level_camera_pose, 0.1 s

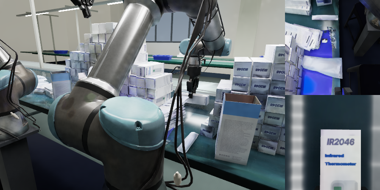R 282 298 994, 0 100 -1, 55 0 84, 48. L -208 -96 740, 29 94 -19, -55 0 -84, 6. Camera 347, 0 29 96, 100 0 0
R570574499500600499555500584048 L448476435529594481445500416006

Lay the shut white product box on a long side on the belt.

R570575498500600499555500583047
